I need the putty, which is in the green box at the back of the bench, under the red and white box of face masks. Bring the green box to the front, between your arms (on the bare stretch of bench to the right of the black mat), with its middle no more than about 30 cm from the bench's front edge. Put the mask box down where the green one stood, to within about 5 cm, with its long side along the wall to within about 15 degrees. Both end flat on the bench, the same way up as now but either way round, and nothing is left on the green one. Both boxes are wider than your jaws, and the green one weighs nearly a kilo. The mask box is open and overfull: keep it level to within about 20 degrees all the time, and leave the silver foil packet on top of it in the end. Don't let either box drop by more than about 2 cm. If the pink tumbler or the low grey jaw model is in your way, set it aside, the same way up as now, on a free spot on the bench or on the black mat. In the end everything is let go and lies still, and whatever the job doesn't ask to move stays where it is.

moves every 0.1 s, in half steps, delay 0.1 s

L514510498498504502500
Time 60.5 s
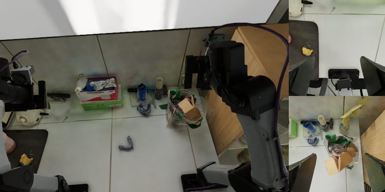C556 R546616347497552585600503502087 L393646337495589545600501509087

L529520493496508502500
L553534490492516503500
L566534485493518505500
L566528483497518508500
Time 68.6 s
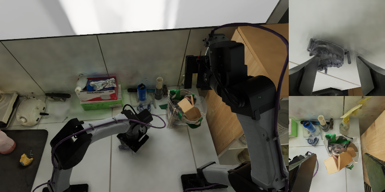C556 R546616347497552585600503502087 L477721319497600499576502435048

L500498502500500500460
L500498502500500500460
L502498502500500500477
L502500504500500498477
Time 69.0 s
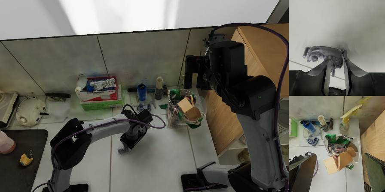C556 R546616347497552585600503502087 L477720319496600499576502435023

L502500502500500498477
L502484502
L502470504
L486442500
L468414496
L441416491
L421422489
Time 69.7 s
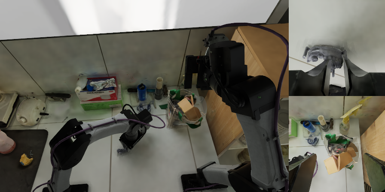C556 R546616347497552585600503502087 L475716318496600499576502435023

L405444485
L398466480
L400476479498506502490
L406478481500506500490
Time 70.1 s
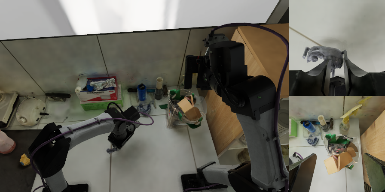C556 R546616347497552585600503502087 L460712315495600498577502437023

L409476488504506496490
L413476490505508494490
L416478493507508495490
L416480495507508495490
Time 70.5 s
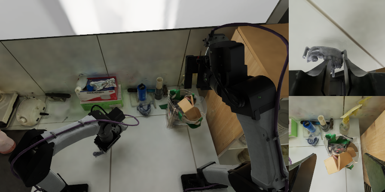C556 R546616347497552585600503502087 L445711312495600496578502437023

L414484492507508495490
L416484493507508495490
L414486492506510497490
L415486490506510497490
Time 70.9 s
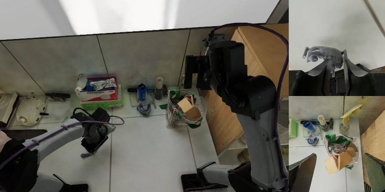C556 R546616347497552585600503502087 L432710310496600497579501438023

L417488489504510496490
L425502489504512498490
L437512489504512498490
L449518490504512498490
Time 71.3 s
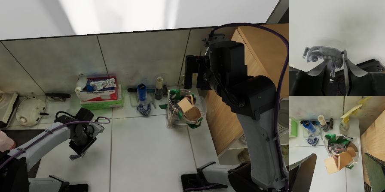C556 R546616347497552585600503502087 L420712308496600496579501438023

L464512498506512499490
L481510508508510497490
L491512511510510497490
L495514509508506499490
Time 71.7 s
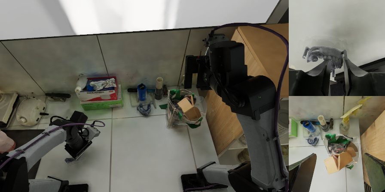C556 R546616347497552585600503502087 L416715307497600496577500436023

L495514508506504499490
L495514508506504499490
L495516506
L494518503
